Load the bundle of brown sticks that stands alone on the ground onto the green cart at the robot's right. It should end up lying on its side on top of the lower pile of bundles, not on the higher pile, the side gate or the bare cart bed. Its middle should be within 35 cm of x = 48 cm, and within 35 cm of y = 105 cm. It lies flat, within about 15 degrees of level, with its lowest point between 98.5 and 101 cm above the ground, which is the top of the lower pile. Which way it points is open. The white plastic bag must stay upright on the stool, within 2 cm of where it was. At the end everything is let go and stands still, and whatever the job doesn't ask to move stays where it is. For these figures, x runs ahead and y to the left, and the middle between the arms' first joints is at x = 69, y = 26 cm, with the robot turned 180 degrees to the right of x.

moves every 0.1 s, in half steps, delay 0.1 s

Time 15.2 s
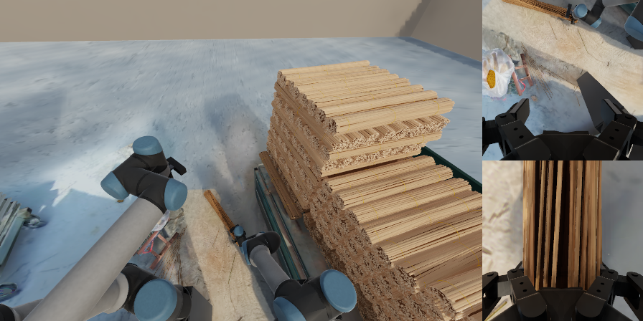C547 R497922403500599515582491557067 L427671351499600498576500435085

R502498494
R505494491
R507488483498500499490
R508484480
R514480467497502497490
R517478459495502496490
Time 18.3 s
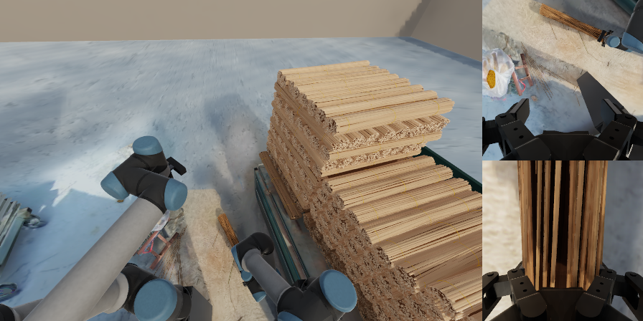C547 R524921322520598505587480545066 L427671351499600498576500435085

R507504483
R507504485
R506504487
R506504487
R506504487
R505502489
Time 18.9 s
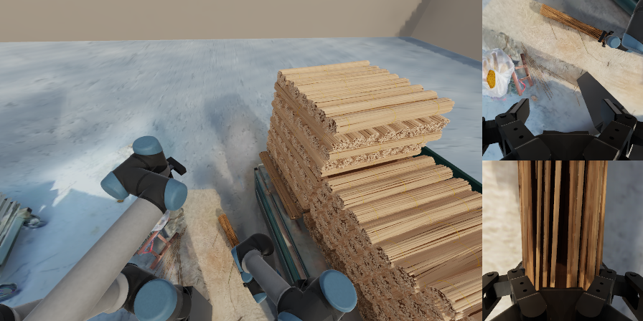C547 R525922321520598505587480545066 L427671351499600498576500435085

R503502490
R502500494
hold
hold
hold
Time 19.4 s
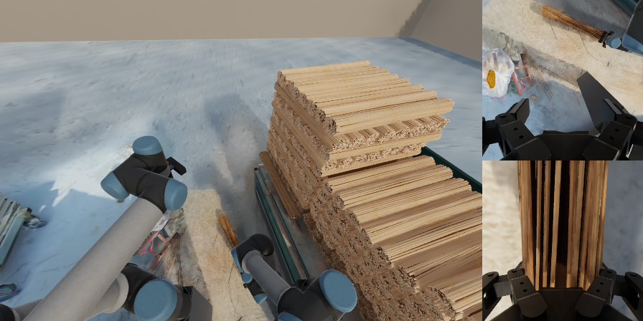C547 R525922320521598505587479545066 L427671351499600498576500435085

hold
R500500500500500500518
R500500500500500500518
R500498500500500500518
R500496500500500500512
R494476500
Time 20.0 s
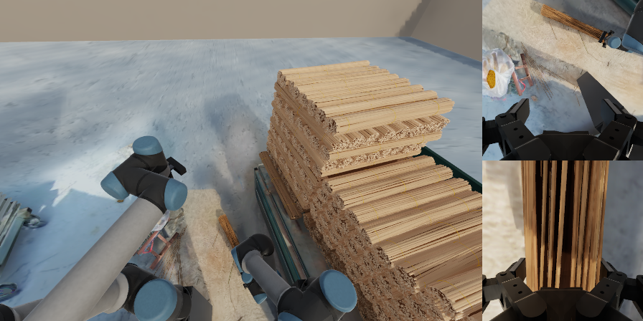C547 R525922320521598505587479545084 L427671351499600498576500435085

R489458501
R478430510
R473416519
R456408555501500504500
R447412584500500506500
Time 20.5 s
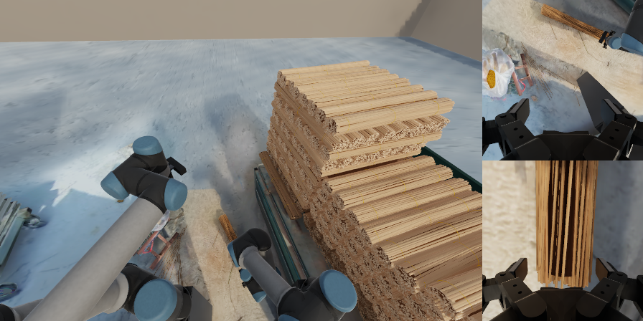C547 R522909321521598504587480545084 L427671351499600498576500435085

R437432617498500512500
R439448625497500516500
R438468634497500518500
R439476638499500518500
R438486642499500516500
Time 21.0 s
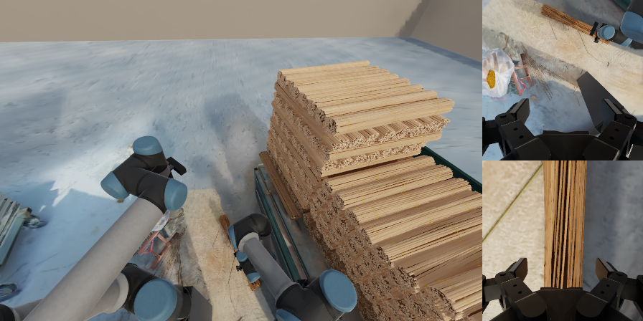C547 R508897348510600501588491546084 L427671351499600498576500435085

R438492642499500516500
R441496630498500512500
R447498618499502510500
R457498598
R463498587
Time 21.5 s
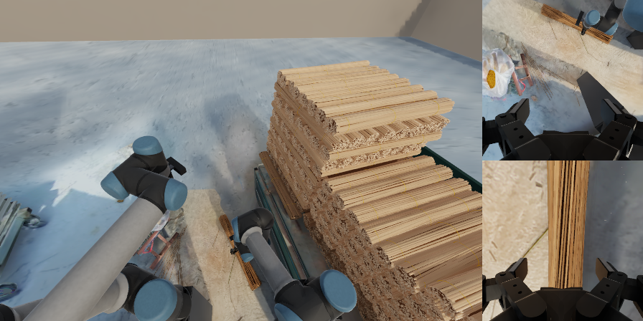C547 R497896372501600499589499546084 L427671351499600498576500435085

R473500561
R480500546
R491500522
R496500511
hold
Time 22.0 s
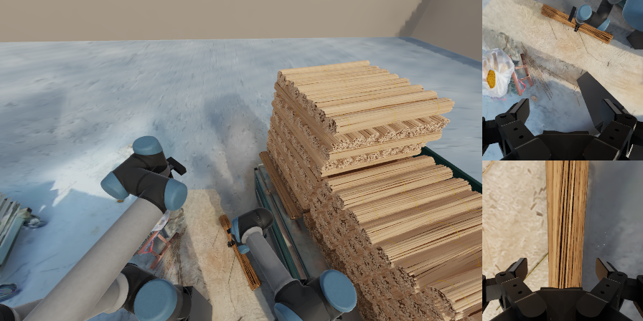C547 R492896383500600500589500546084 L427671351499600498576500435085

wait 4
R508524502
R513546504
R513578504
R510594503
R504596501
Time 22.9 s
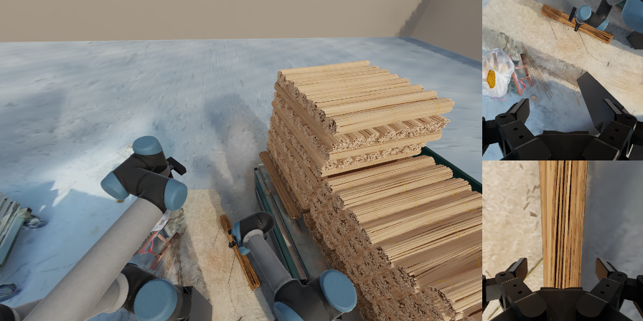C547 R493906384500600500589500546084 L427671351499600498576500435085

R502588501
R500566500
R500554500
R501534498
R500524500
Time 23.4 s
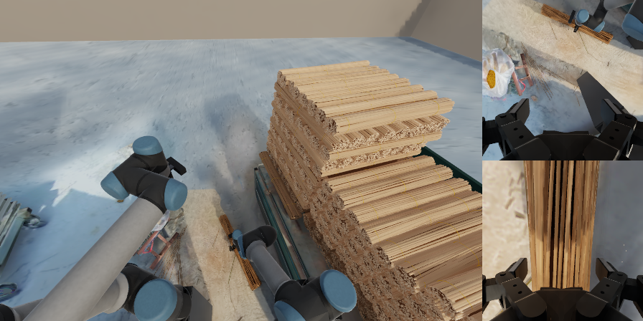C547 R494922384500600500589500546084 L427671351499600498576500435085

R500510500500500500460
R500504500500500500460
R500498500500500500460
R502494501500500500460
R500494500500500500460
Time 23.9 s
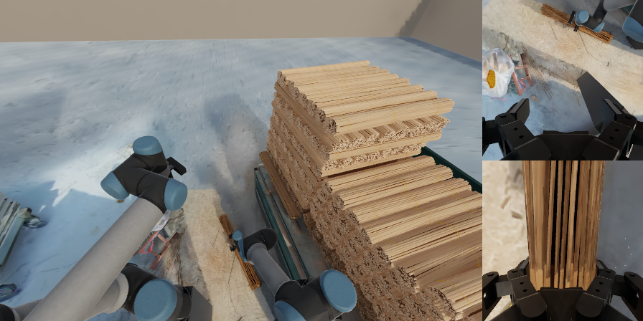C547 R494925384500600500589500546066 L427671351499600498576500435085

R499492502500500500460
R496492507500500500460
R496490507
R495492509
R495490511
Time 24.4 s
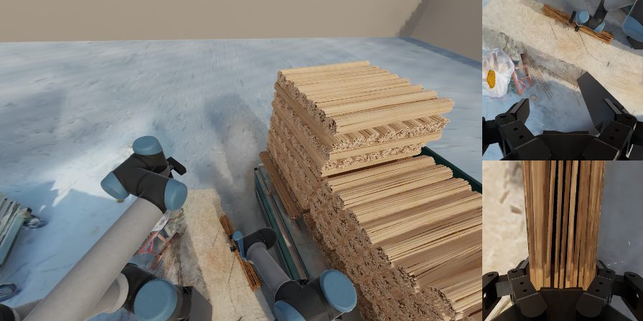C547 R495925382501600499589500546066 L427671351499600498576500435085

R494492513
R495492511
R495494511
R498496508
R498496506
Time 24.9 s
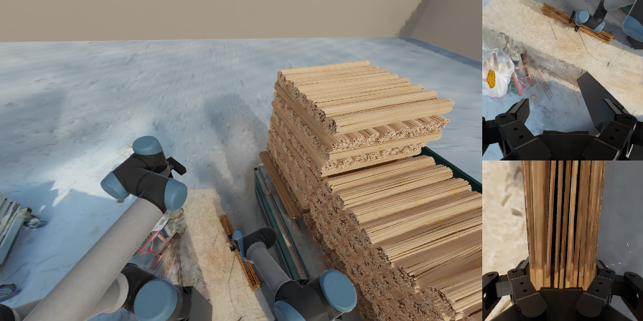C547 R494924384500600500589500546066 L427671351499600498576500435085

hold
hold
hold
hold
R500494500
R499486502
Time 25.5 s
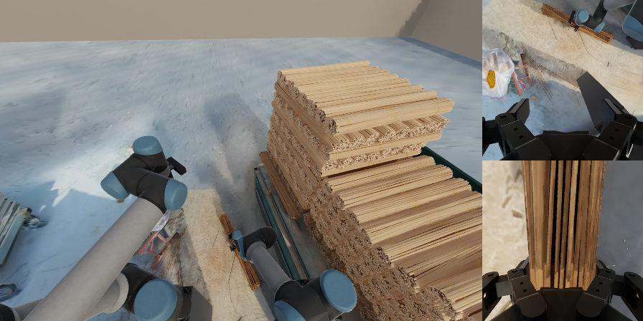C547 R494923384500600500589500546066 L427671351499600498576500435085

R498470501
R498456501
R498434499
R498420499
R498396499502498499490
